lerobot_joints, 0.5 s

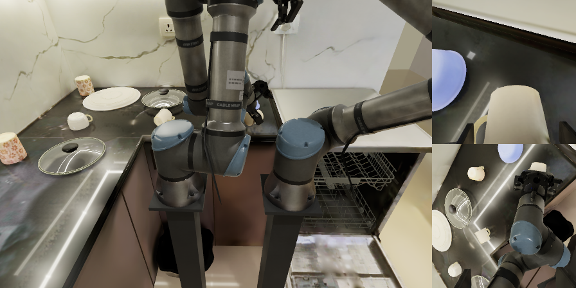R joints -43 -39 -112 -87 93 91, 251 -76 457, 33 42 -85, -59 -61 -53, 88. L joints -100 -110 -146 23 81 48, 440 -84 34, 55 -25 -80, -76 -54 -35, 87. Camera -560 5 579, 82 7 -57, 7 -100 -3
{"right_j1.pos": -42.8, "right_j2.pos": -39.1, "right_j3.pos": -112.1, "right_j4.pos": -86.9, "right_j5.pos": 92.7, "right_j6.pos": 90.6, "right_grip.pos": 100, "left_j1.pos": -100.0, "left_j2.pos": -110.5, "left_j3.pos": -146.1, "left_j4.pos": 22.7, "left_j5.pos": 81.1, "left_j6.pos": 47.6, "left_grip.pos": 100}

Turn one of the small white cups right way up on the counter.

{"right_j1.pos": -42.9, "right_j2.pos": -39.1, "right_j3.pos": -112.1, "right_j4.pos": -86.9, "right_j5.pos": 92.7, "right_j6.pos": 90.6, "right_grip.pos": 100, "left_j1.pos": -100.0, "left_j2.pos": -110.2, "left_j3.pos": -146.1, "left_j4.pos": 22.5, "left_j5.pos": 81.1, "left_j6.pos": 47.6, "left_grip.pos": 53}
